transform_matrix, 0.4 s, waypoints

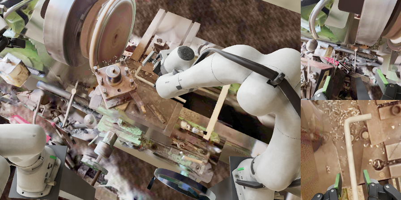R 410 -29 61, 13 27 -95, 90 -44 -1, 48. L 348 528 400, 47 1 -88, 1 -100 0, 87. Camera -235 -4 1255, 42 0 -91, 6 -100 2
right matrix: 0.418 0.900 0.125 0.410 0.857 -0.437 0.275 -0.029 0.302 -0.008 -0.953 0.061; gripper: 0.048
left matrix: 0.881 0.009 0.473 0.348 0.007 -1.000 0.007 0.528 0.473 -0.003 -0.881 0.400; gripper: 0.087

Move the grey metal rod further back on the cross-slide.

right matrix: 0.418 0.900 0.128 0.416 0.856 -0.437 0.278 -0.016 0.306 -0.007 -0.952 0.018; gripper: 0.049
